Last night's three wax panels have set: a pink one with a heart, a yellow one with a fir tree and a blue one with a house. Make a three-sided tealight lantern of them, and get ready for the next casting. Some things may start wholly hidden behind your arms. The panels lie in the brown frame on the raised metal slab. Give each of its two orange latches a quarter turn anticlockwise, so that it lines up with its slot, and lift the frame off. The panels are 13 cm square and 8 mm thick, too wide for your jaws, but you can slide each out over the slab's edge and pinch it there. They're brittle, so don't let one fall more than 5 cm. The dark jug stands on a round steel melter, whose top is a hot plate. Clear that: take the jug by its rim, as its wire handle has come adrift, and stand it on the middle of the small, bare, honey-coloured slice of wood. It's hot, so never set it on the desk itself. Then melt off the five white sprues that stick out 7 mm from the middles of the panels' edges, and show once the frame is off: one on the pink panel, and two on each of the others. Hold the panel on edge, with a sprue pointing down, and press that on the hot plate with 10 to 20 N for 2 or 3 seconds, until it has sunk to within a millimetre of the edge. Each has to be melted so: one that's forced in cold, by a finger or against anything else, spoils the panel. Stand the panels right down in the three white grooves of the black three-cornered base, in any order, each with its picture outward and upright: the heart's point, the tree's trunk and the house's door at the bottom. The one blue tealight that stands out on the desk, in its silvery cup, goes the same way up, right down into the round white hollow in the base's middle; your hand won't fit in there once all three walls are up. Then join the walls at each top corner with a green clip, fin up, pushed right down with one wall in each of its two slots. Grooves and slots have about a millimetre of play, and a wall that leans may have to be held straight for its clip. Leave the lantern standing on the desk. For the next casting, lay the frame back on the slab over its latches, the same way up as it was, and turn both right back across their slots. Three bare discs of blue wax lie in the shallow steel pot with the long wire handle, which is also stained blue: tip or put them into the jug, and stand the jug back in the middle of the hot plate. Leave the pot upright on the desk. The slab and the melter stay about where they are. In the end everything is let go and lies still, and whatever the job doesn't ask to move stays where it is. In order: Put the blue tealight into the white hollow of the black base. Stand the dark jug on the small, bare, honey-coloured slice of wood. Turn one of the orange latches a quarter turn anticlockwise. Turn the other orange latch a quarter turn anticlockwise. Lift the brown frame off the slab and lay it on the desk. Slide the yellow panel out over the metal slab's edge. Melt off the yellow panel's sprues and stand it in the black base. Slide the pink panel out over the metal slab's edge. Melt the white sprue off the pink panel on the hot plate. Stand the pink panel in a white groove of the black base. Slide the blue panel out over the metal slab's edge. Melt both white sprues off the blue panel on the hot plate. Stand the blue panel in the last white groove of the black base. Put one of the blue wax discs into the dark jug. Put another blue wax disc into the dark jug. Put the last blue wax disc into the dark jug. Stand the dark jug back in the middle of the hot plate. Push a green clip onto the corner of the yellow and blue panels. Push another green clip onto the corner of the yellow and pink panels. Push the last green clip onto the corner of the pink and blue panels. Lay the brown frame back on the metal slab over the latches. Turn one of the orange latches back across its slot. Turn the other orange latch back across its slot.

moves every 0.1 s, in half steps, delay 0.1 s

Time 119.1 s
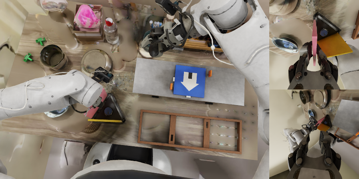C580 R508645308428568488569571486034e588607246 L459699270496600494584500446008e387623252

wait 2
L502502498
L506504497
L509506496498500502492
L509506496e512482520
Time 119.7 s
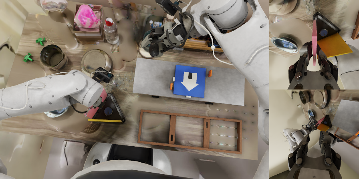C580 R508645308428568488569571486034e588607246 L459700270496600494584500446008e388623253

L506502499e507478517
hold
L502508500
L502516498
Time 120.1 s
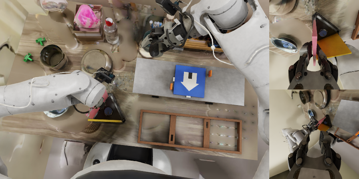C580 R508645308428568488569571486034e588607246 L460700270495600494584501446008e389620255

L502512502
L505504505e507482513
L506502509e509476517
L504500511
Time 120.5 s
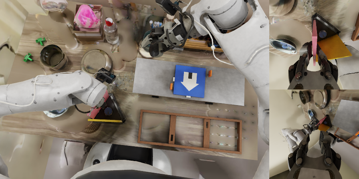C580 R508645308428568488569571486034e588607246 L461702270495600493585500447008e390620256

L503500506504500499492
L500502500
L499502496506500497492
L497504496e494484499
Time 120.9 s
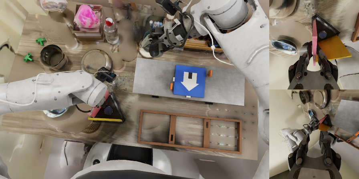C580 R508645308428568488569571486034e588607246 L461702271496600495585501447008e390618257

L497504496504502497492e494482501
L497502496506502497492
L497504494
L497506494504500497492
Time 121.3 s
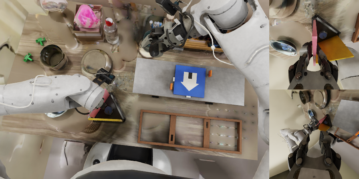C580 R508645308428568488569571486034e588607246 L461703270498600498585501447008e389616256

L497506494504500497492
L497506493504500497492
L499508494
L499508496
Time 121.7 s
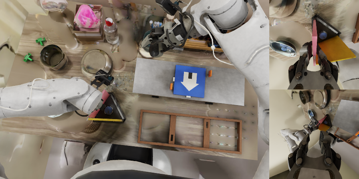C580 R508645308428568488569571486034e588607246 L460704270500600501585501447008e387617254

L500508498
L500508500
L502506500
L502502498
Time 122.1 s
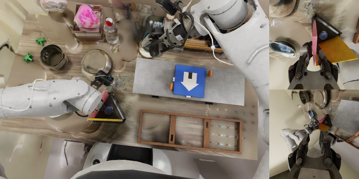C580 R508645308428568488569571486034e588607246 L460705269500600501585501447008e387617254

hold
hold
R516514497507488495509 L500500500500502500520
R531528494512476488509 L500500500500502500520
R553546492519464480521 L502466498500500500516
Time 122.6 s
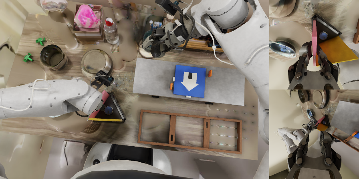C580 R510647308431571487572569493039e588606246 L460706269500600501585501447017e387617254

R563558488526454475517 L502432498
R571564489529450470526 L505414503
R573562486529448470518e504472497 L503414504
R574562484523444473523e504472497 L503448504
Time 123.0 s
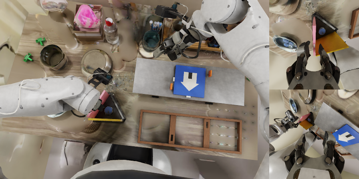C580 R524659306450585482579553532067e587604246 L460693269499600500585501447027e385612254

R581564487521444472514 L503482504
R579566487515442473512
R574564482507440474506 Le503482507
R572566484501440475500 Le503478507
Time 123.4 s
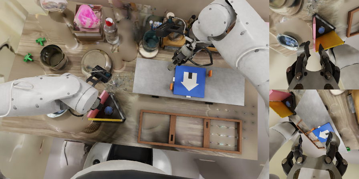C580 R540672303476595479564532570087e587601246 L461689269500600501585500447027e385610254

R572564484497438474500
R573558488499438474500
R571558489499438476500
R553550488497452482500e487498507
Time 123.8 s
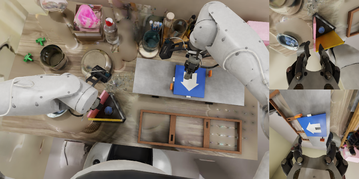C580 R556684301504597475531523592089e583601248 L460689269500600501585501447027e385607255

R536542487495464487500e485492507
R524518496500480490500 Le503488506
R506504497499494496500 Le503488506
hold
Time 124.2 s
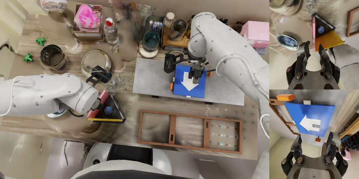C580 R563691299517595475512523597089e582601249 L461689269500600501585500447027e385606255

hold
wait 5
R500514500
R500528500
R499540496
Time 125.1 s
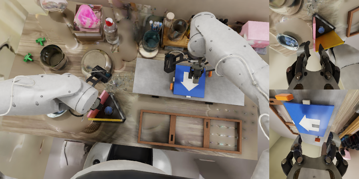C580 R563692300518595476512522597089e581601249 L460689269500600501585501447027e385606255

R499542496e483506507
R498526478e496484501
R501506463
R498498456
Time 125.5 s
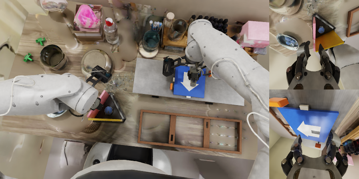C580 R562698297518595475512523597089e581601249 L460689269500600501585501447027e385606255

R499500451
R497500452
R497500454
R497500452e520472486
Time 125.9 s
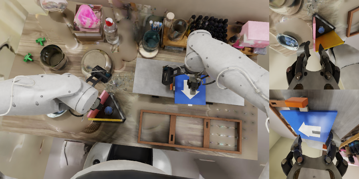C580 R561698288518595476512523597089e586597247 L460689269500600501585501447027e385606255

R497500452e518472486
R501500471
R502500489
hold
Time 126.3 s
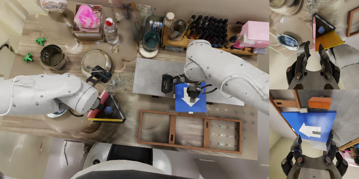C580 R561698281518595475512523597089e589594245 L460689269500600501585501447027e385606255

hold
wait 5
R496474503500502502500
R493448503501504504500
R474450503498508513500
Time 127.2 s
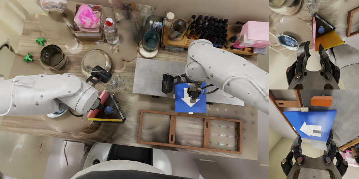C580 R561695280516595475513523596089e590592244 L460689269500600501585501447027e385606255

R455466496496512523500
R426474487491522538488
R405474481489530551488
R396476479488534555484
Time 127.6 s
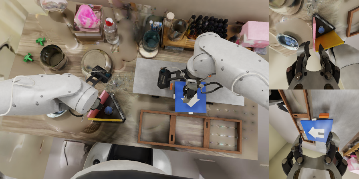C580 R548688279492595470519531593083e593590241 L460689269500600501585501447027e385606255

R391476472484536558490
R389476472485536560487
R389476472485534560491e547568469
R390476470484534558486e544580465
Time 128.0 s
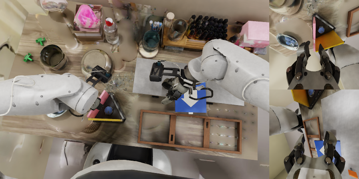C580 R525682274447579469525549583066e601597237 L460689269500600501585501447027e385606255

R388474468483536560490
R390476466483534560486
R392478465485534560491
R394478465482534558487
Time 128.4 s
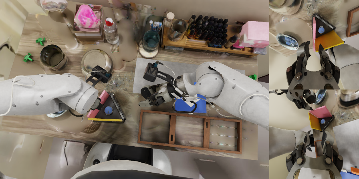C580 R502676270413545482520567572050e607612231 L460689269500600501585501447027e385606255

R393476463482534558491
R422488466483536552489e496604458
R451498465483536548493e498602445
R505512475481544538495
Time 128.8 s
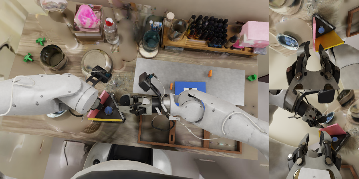C580 R484671265400507505508578562036e607629224 L460689269500600501585501447027e385606255

R541524478479548530500
R586540482478554524500
R612550481476560523500
R627556480475562521500
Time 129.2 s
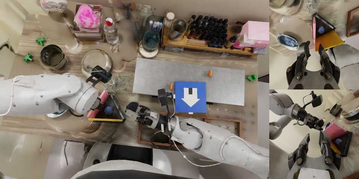C580 R494675262410487541510587548033e611639208 L460689269500600501585501447027e385606255

R626558476473562521500e519516395
R626558476473562521500e511516406
R628558476473562521500
R626558476475562521500
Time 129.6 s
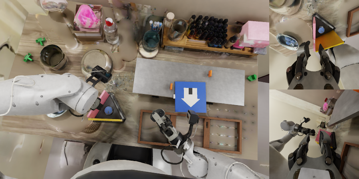C580 R521684260441485579512595528033e615642190 L460689269500600501585501447027e385606255

R624556477475562521500
R616552478477558521500
R614550478477558519500
R588540483482546514500e489512453
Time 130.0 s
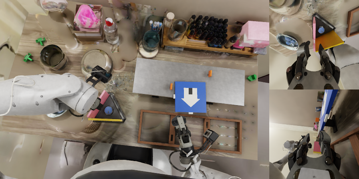C580 R547695257484493598506600508033e614645181 L460689269500600501585501447027e385606255

R561528487488532512500e490512455
R533516492493518507500
R507508495498504502500
hold
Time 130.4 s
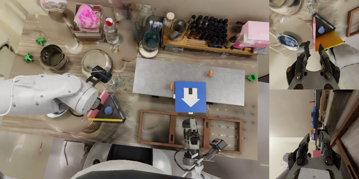C580 R558699255503500600500600500033e613646175 L460689269500600501585501447027e385606255

hold
hold
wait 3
R499500518
R500500535
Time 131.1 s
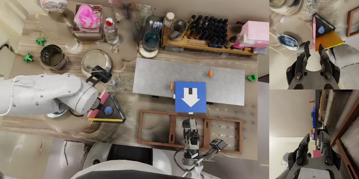C580 R558700255503500600500600500033e613646175 L460689269500600501585501447027e385606255

R503494546
R501494549e494508501
R501494549e491510498
R504498544
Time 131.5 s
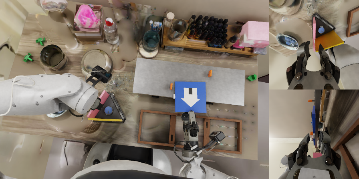C580 R558699263502500600500600500033e612647177 L460689269500600501585501447027e385606255

R502500542
R503496546
R502494530500502500467
R500494512500502500467
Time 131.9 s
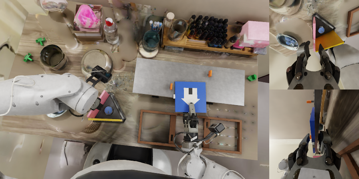C580 R559700271503501600500600499027e611649179 L460689269500600501585501447027e385606255

R498498502500500500479
R500500502500500500492
R500498502500500500492
R500498502500500500492
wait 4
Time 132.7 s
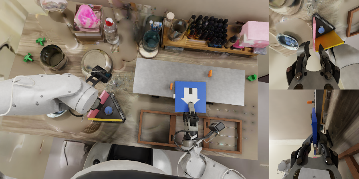C580 R559699272504501600500600499009e611649179 L460689269500600501585501447027e385605255

hold
R500468500 L514486512497508486500
R500436500 L529472523494516471500
R496418503506498499492 L540454541491522453500
R493414505507494497492 L550442548487528441500
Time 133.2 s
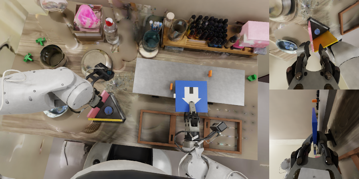C580 R558692272503501600500600499009e613646179 L466685271515599496577485438027e382605252

R469434508516482489492 L552436557486526437500
R449452512523470483492 L552438559486526437500
R428466516530460476492 L552440557486528437505
R410460519540452472492e489518516 L553440555486528437505
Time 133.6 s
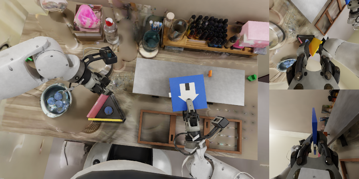C580 R549679273485488598508599513009e616642180 L478671280555580477545449427028e381606250

R402460522541448472492e484522525 L553440555487528439505
R405460524541448472492 L553440555485530440500e569554554
R407458524543450471492 L543454547487524452500e570552548
R407454526543450471492 L538466538491516461500
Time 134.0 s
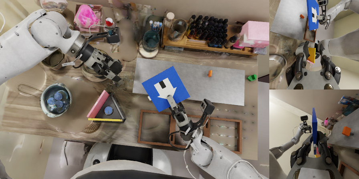C580 R528672276445470578517587546009e613645186 L489658289576547455500431428033e390613258

R425462524534460477492 L518484521496508480500
R443466521527470483492 L506496511
R470482512515484491492 L499500504
R489490508506496499492
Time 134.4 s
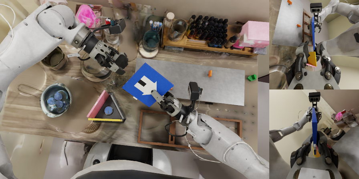C580 R514666279422466553514572568009e611647196 L492655293578536449487429430033e398617263

hold
hold
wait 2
L515506491
L529514480
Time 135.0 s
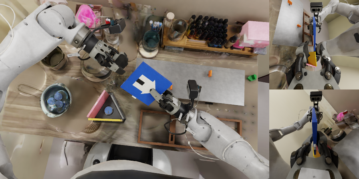C580 R513665280422465551513571569009e610647197 L492655293579536450487430430033e398618263

L535518471500500500500
L533520471
L533520471500498502500
L536520473
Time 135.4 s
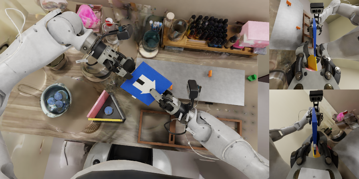C580 R513665280422465551513571569009e610647197 L499658289579536451488430430033e398620263

L533520471
L533520471e509528494
L521514480500500502467e505522495
L508502490500500500467
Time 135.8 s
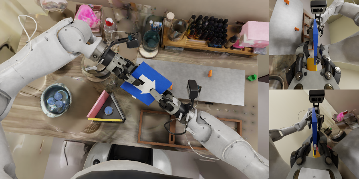C580 R513665280422465551513571569009e610647197 L506662284579537451489430429027e400623262

L500500500500500500479
L498500500500500500492
L498500500500500500492
L500500500500500500492
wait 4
R502500500500500500526
R502500500500500500526
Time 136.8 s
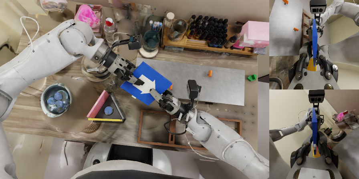C580 R513665280422465551513571569011e610648197 L506662284579537451489430429008e400624262

R500500500500500500521
R500500500500500500506
hold
hold
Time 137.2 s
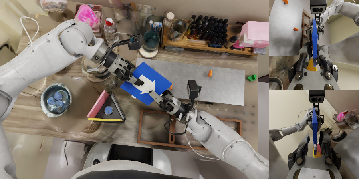C580 R513665280422465551513571569034e610647197 L506662284579537451489430430008e400624262

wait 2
R529514482
R558526463
R575540455
R575540457
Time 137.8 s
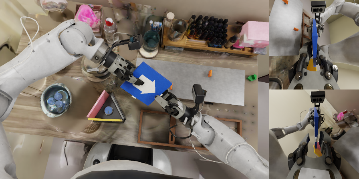C580 R520667275422463550512571569034e612646194 L506662284579537451489430430008e400623262

R546526475 L478508512508502513492
R517514493 L456514525517504523492
L425520543529508535492e486468503
L406528550537512546492e487460505
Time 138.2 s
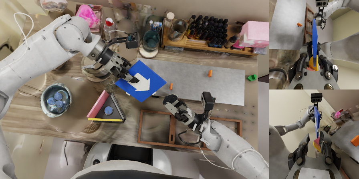C580 R527671270422465551513571569034e615643189 L500664287573550453496435424008e399620262

L397526560540510551492
L393526561541512553492
L389528562541512555492
L391528561541512555492
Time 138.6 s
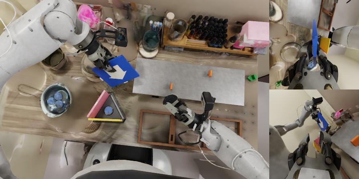C580 R527671270422465551513571569034e615643189 L478671299544584468509460409008e396612263

L395526558540512551492e492454501
Re504492509 L399526556538512550492e492458500
Re504492509 L416528542530508541492
L442532527520506529492
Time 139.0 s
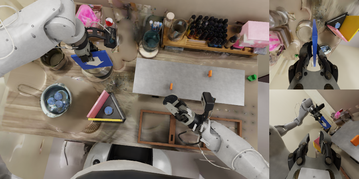C580 R527671270422465551513572569034e615643190 L457677312508599492510491401008e395605263

L470546512511504516492
L486558503503502507492e507496505
L495538497e507490507
L490510502
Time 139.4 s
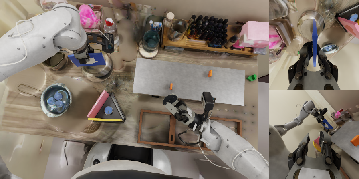C580 R527671270422465551513571569034e615643191 L451686314498600499508499400008e395605264

L497498505
hold
hold
L496506501
L494512501
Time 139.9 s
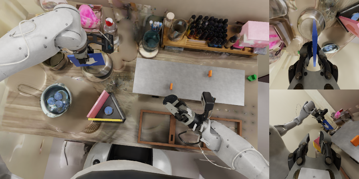C580 R527671270422465551513571569034e615642191 L451687314498600499508499400008e396605264

L496510501
L496508501e503484504
L498506500e503478504
L496504501
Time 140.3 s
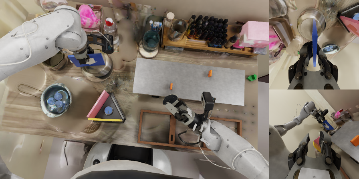C580 R527671270422465551513571569034e615642191 L451688315498600499508499400008e396604264

L496504499
L496506499
L496506499
L496506499e502484502
L496506499e505482503
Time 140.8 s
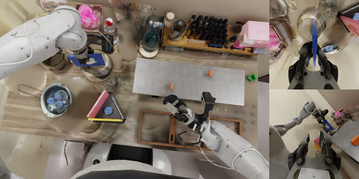C580 R527671270422465551513571569034e615642191 L451688315498600499508499400008e397602265

L496506499
L498506498
L497506496
L495508497
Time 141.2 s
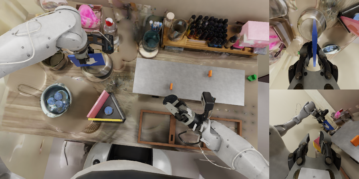C580 R527671270422465551513571569034e615642191 L451689315498600499508500400008e397600265

L495508497
L497508496e502488502
L497508496e502488502
L495508497
L495508497
L497508496
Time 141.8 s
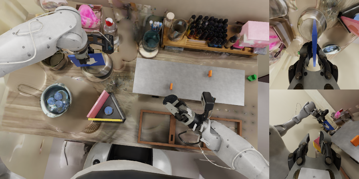C580 R527671270422465551513571569034e615642191 L451689315498600500508500400008e398599265

L497508496
L497508496
L495508497
L495508497
L497508496
L497508496
L497508496e502490502
L497508496e502490502
L495508495
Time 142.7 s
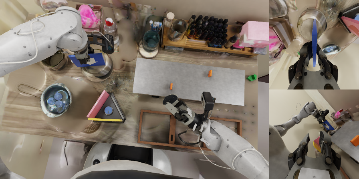C580 R527671270422465551513571569034e615642191 L451690315498600500508500400008e398598266

L497508494
L497506494
L497506494
L497506494
L497506494
L497506494
L497506494
L497506494
L495506495
L495506495
L497506494
L497506494
L497506494
L497506494
L497506494
L497506494
L497506494
L497506494
L497506494
L495506495498500498492
L495506495
L495506495
